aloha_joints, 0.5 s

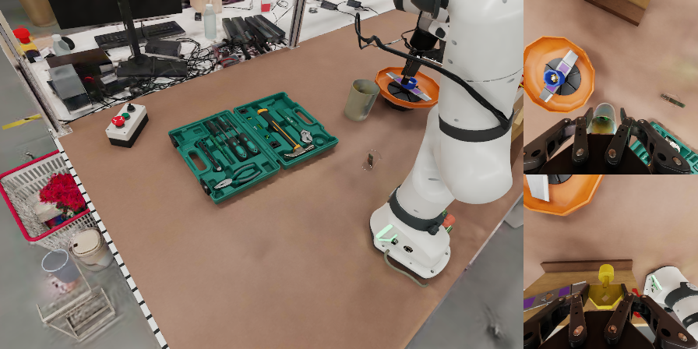R joints 34 -23 22 -152 27 112 32, 112 -215 208, -39 -5 -92, 13 -99 0, 66. L joints 41 23 -96 -131 30 125 76, 321 129 216, 0 1 -100, -52 85 1, 61. Camera -51 1145 757, 46 -46 -76, -63 -77 8
[0.712, 0.406, -1.682, -2.295, 0.517, 2.188, 1.327, 0.69, 0.596, -0.401, 0.390, -2.651, 0.474, 1.949, 0.564, 0.75]

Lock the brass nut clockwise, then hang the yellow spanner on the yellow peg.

[0.712, 0.406, -1.682, -2.295, 0.517, 2.188, 1.327, 0.68, 0.609, -0.420, 0.404, -2.681, 0.500, 1.961, 0.566, 0.30]
